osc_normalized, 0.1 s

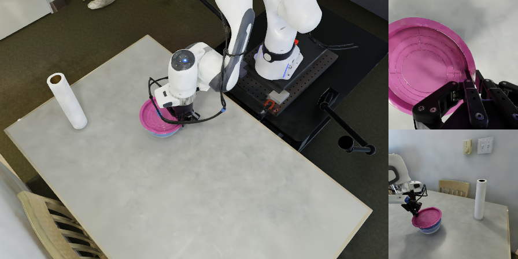R 492 -44 105, 1 -3 -100, -28 96 -4, 11. Camera 947 474 1189, -37 -37 -86, -71 71 0

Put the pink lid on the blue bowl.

[0.000, 0.000, -0.006, 0.000, 0.000, 0.000, 1.00]
